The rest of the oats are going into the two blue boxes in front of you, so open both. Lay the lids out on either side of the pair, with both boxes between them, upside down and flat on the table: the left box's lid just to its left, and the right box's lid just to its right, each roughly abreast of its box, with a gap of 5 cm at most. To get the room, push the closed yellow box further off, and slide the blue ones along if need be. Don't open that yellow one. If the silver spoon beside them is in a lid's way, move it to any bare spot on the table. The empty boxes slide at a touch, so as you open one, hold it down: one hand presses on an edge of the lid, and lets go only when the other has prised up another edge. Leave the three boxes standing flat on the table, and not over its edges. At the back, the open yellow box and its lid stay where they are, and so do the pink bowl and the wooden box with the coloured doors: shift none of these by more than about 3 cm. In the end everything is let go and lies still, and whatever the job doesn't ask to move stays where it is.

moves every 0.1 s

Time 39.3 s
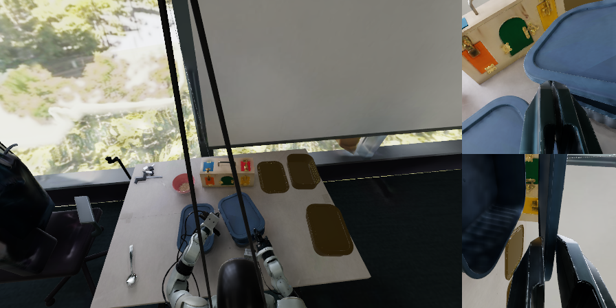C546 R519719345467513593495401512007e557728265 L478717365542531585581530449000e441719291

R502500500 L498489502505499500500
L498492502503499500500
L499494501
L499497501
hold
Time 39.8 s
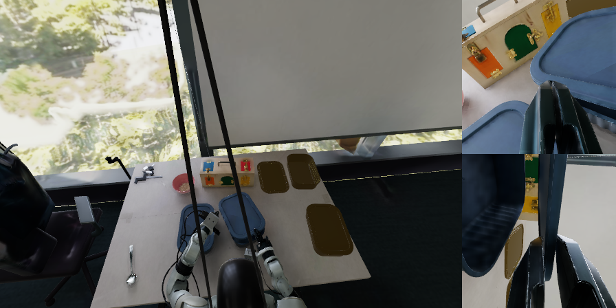C546 R519718345467513593495401512007e558728265 L478715365542528587581532451000e440719290

hold
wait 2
R508496502498501508494 L494502488505499502524
R515492503496502516494 L488505477510498505524
R521490504494503522493 L485503470515498506516
R523489505494502523494 L486496470518498506500
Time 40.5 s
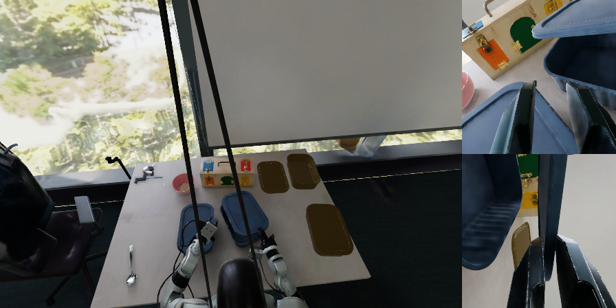C546 R525716347467512594513402517007e558728265 L473719357537523590581540456024e437721279

R525489505494502523494 L487496470517498507500
R526489505494502523494 L488496471517498508500
R526490504493502523494 L488497473514498509500
R527491504493501522494 L489498474513497510500
R527492505493501522494 L490499476510497511500
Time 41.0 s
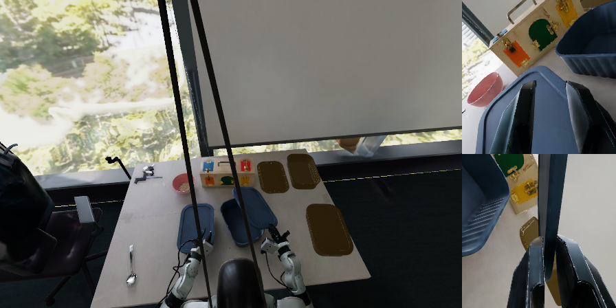C546 R536712349467510594547415526007e560727265 L466720345530510595576557469024e434720261

R528493505493501523494 L491502477508497513500
R526493505493501523494 L491504478506497514500
R527494505493501523494 L491505479504496515500
R525494505492501523494 L492506479503496515500
R524495504492501524494 L493507480502496515500
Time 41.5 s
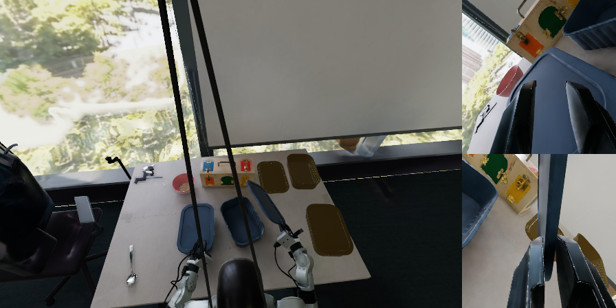C546 R548709351466509594572439533007e560727267 L461722336522510597563574479024e432715251

R522497504492502524494 L492509479501496515500
R520498503492501523494 L492509479501496515500
R517499503492501523494 L492509479501495515500
R515500503491501523494 L492509479501495515500
R512502503491501523494 L492509479501496515500
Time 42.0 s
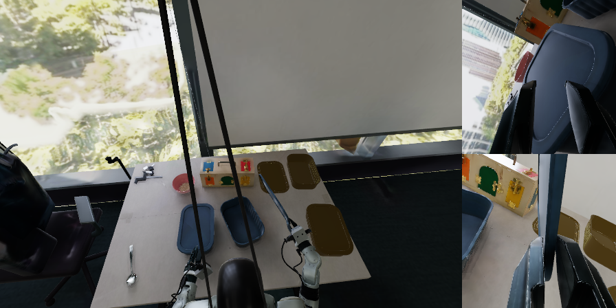C546 R555708352466509593589471536007e559727271 L457726328512511599546588485024e432710244

R510502502491501523494 L492510478501496515500
R507504502491500523494 L492510479501496515500e509493480
R505504501491500523493 L491511480500495515500e510495481
R502506501491500523494 L490512484499496516500
R500506501491501523494 L490512487498496516500
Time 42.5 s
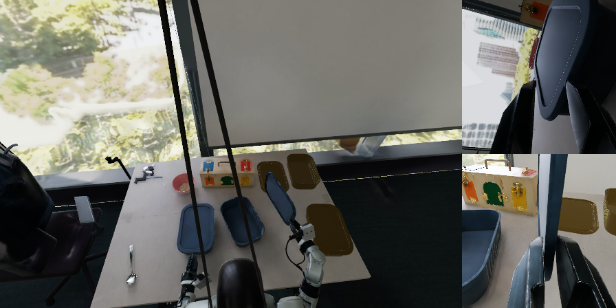C546 R558711352465511593594507535007e558728275 L452728321502510599526596490024e434708238

R499507501491501523494 L489513493497496516500
R498508501490501522494 L488514497497496515500
R496509501490500522494 L488515500496496515500
R495510500490500522494 L487516501495496515500
R494511500491500522494 L492513499495497510500
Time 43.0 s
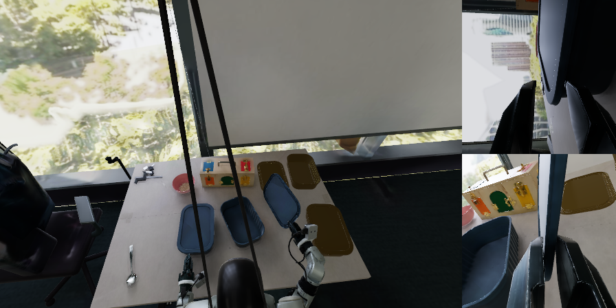C546 R558715352465514593587542527007e554728280 L447732323494511599504599490024e434710239

R494512500491501522494 L497510496495499505500
R494512500490501522494 L500507495496500502500
R494513500490500522494 L501506495497500501500e505500493
R494513500490500522494 L501506495e506501493
R494514500491501522494 L501505495
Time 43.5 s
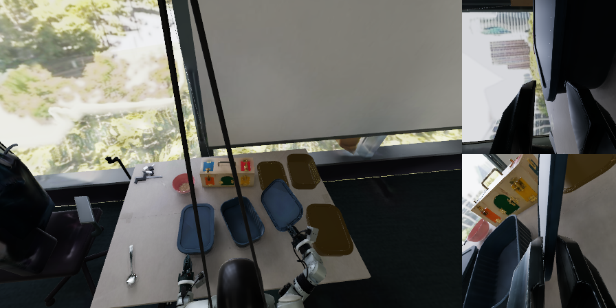C546 R558721352465518592572568514007e549729283 L446733322492513599502599488024e435710239

R494514500491501522494 L501504496
R495515500491501522494 L501503497
R494514500491500522494 L501502498
R491511500493500522494
R493509500494500521494
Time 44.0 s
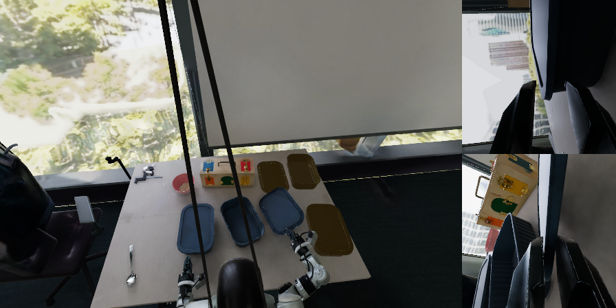C546 R558731350464524590546589494007e548729284 L446734321493514599501599486024e435710238

R494507501495501518494
R494506501496500516494
R494500502499499510494
R493499503500499509494
R494499503500500509494
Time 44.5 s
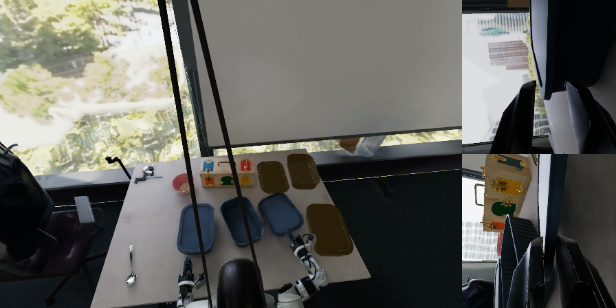C546 R557735349463526589530594485007e547729283 L446734321493514599501599486024e435710238

R495501503499500510494e501501496
R495502503498500510494e503501494
R495502503498500509494
R494500503499499506494
R495499502500498503494
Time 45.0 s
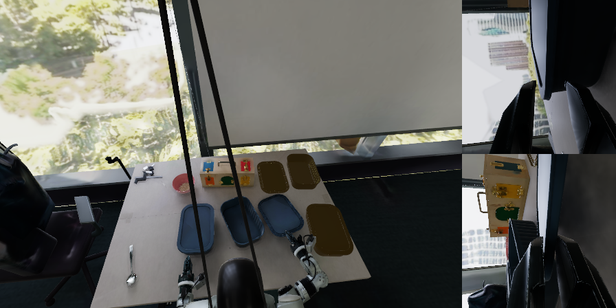C546 R557737349463526589519596480007e548729282 L446734321493514599501599486024e435710238

R495498502
R495498502
R495498502
R495498502
R495498502
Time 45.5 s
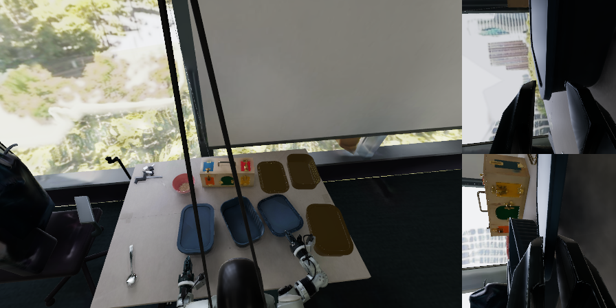C546 R557737350462526589519596480007e548729282 L446734321493514599501599486024e435710238

R496498502
R498498502
R499498501
R500498501
R501498501
R501498501
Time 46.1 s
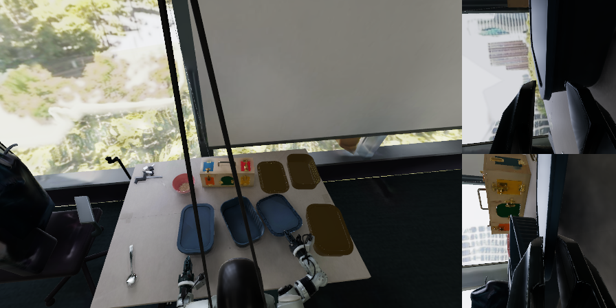C546 R556737350461525589518596481007e548729282 L446734321493514599501599486024e435710238

hold
hold
hold
R500501500499500499540
R499502500498500499540
